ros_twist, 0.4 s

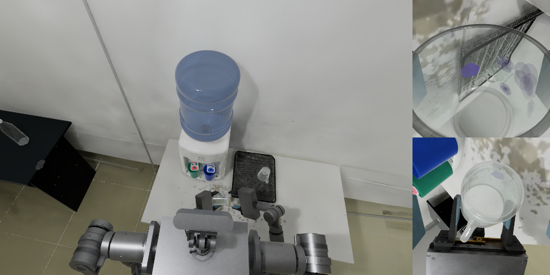R 315 -144 156, 36 67 -65, -68 -29 -67, 82. L 329 -51 102, 61 -59 -53, 73 15 67, 72. Camera -104 -18 1386, 55 3 -83, 7 -100 0

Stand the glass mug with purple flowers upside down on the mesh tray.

right_twist: {linear: {x: 0.000, y: 0.000, z: 0.000}, angular: {x: 0.00, y: 0.00, z: 0.00}}
right_gripper: {position: 0.082}
left_twist: {linear: {x: -0.002, y: -0.016, z: 0.001}, angular: {x: -0.20, y: 0.21, z: 0.13}}
left_gripper: {position: 0.066}
